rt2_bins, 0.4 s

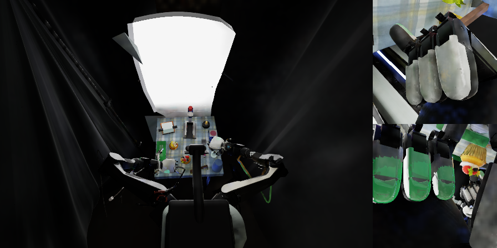R 363 -178 48, -36 35 -86, -70 -72 0, 22, tips 50 101 68, 59 61 78, 27 85 -5, 45 78 -12, 57 80 -32. L 254 160 47, -9 1 -100, -7 -100 0, 30, tips 37 -101 73, 40 -48 79, 18 -76 6, 34 -76 -8, 48 -75 -21. Camera -171 38 1256, 55 -1 -84, -1 -100 0

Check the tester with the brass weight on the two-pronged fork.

0 129 128 128 128 126 129 157 128 130 129 128 125 129 128 128 128 128 128 128 128 128 128 128 128 128 128 128 128 180 128 128 128 128 128 128 128 128 128 128 128 128 128 128 128
